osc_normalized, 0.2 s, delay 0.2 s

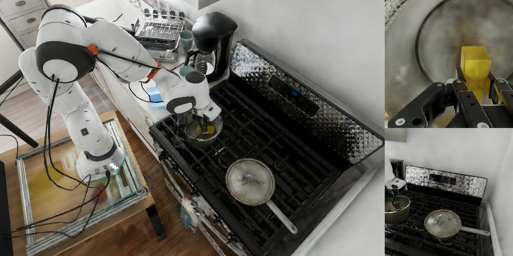R 455 -125 80, 12 -7 -99, 41 91 -2, 28. Camera 132 -601 976, 26 48 -84, 88 -47 0

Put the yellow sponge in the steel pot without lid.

[0.000, 0.001, -0.012, 0.001, 0.006, -0.003, 0.05]
